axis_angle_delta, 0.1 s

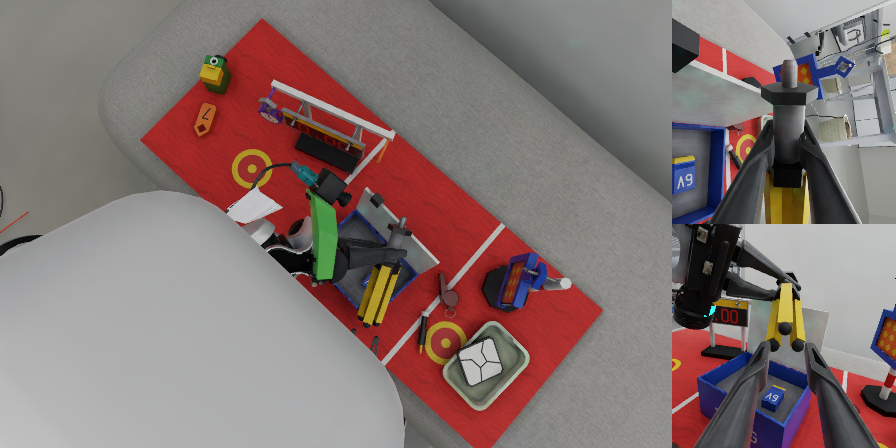R 155 -71 161, 87 42 25, 41 -91 9, 25. L 262 -16 189, 71 -64 -29, -9 -49 87, 17. Camera 168 -14 795, 11 11 -99, 69 -72 0

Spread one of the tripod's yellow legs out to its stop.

right position: 1.3 0.8 0.4; rotation: -0.58 0.09 0.81 0.2; gripper: 2.4
left gripper: 0.0
